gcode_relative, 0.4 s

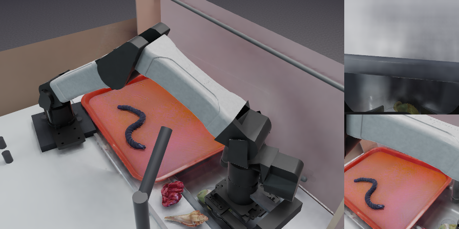R 257 -389 -37, 10 -2 -99, -98 -16 -9, 62. Camera -44 -704 557, 36 69 -63, 88 -47 0

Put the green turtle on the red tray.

G91 G1 X0.5 Y0.0 Z0.3
